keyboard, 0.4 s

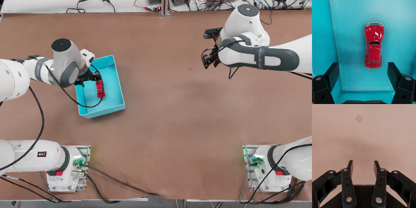R 259 838 494, -10 99 -2, 96 10 25, 46. L -374 921 438, -3 100 1, 97 2 24, 75. Camera 1036, -2 94 33, 100 2 0

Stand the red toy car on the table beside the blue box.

R> x1 L> d6 f47 w4 x1
